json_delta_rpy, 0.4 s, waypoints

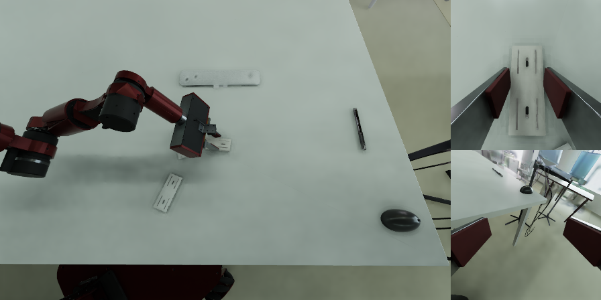R 394 -422 89, 93 0 -37, 11 -95 29, 91. L 524 110 24, 38 -40 -84, -73 -68 -1, 40. Camera 396 -94 559, 24 28 -93, 77 -64 0

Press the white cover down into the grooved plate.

{"right": {"rotation": {"roll": 0.0, "pitch": -0.1, "yaw": 0.0}}, "left": {"position": {"x": -0.2, "y": -0.1, "z": -0.1}, "rotation": {"roll": -0.1, "pitch": 0.0, "yaw": 0.0}, "grip": 0.59}}
